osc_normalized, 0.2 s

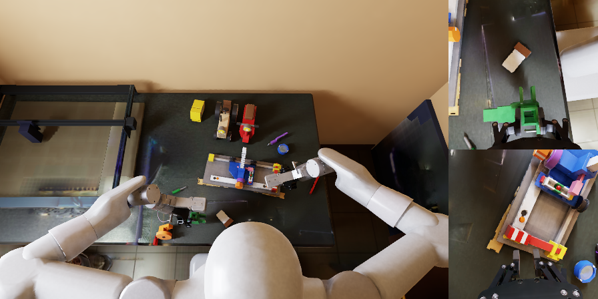R 412 -172 88, 12 33 -94, 93 30 22, 18. L 270 170 114, -4 -50 -87, -100 7 1, 23. Camera 36 52 1191, 42 0 -91, 0 -100 0

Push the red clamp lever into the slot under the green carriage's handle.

[-0.085, -0.129, 0.002, -0.170, -0.074, 0.130, 0.49, 0.000, 0.000, 0.000, 0.000, 0.000, 0.000, 1.00]
